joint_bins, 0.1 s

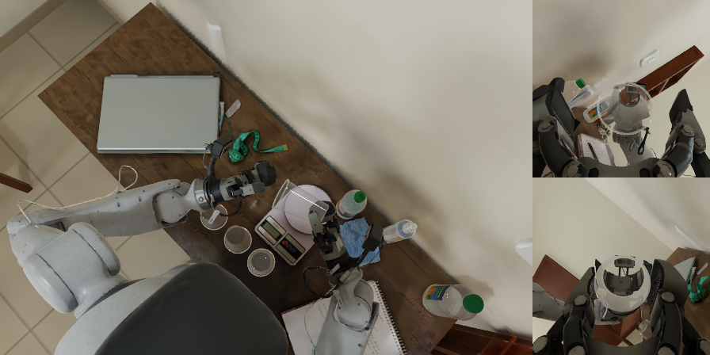R joints -77 -75 68 -94 6 -35 39, 404 26 298, 32 87 38, 62 11 -78, 58. L joints 104 -53 -73 -114 3 -32 9, 381 151 296, 77 -54 34, -50 -19 84, 105. Camera 212 -5 1251, 17 17 -97, 70 -71 0

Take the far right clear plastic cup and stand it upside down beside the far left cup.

126 136 130 122 122 130 131 85 134 138 120 125 129 133 126 225
